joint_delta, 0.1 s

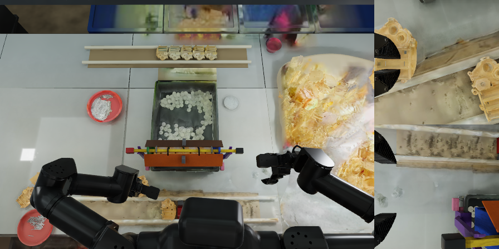R joints -77 -89 97 -138 -19 40 52, 288 -284 209, 0 26 -96, 100 0 0, 78. L joints -99 60 -154 -132 15 46 -19, 224 298 54, 0 1 -100, -95 31 0, 17. Camera 74 59 1389, 35 0 -94, 0 -100 0

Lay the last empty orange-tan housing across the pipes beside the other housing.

R500500500500500500500501 L543508538461543567546483
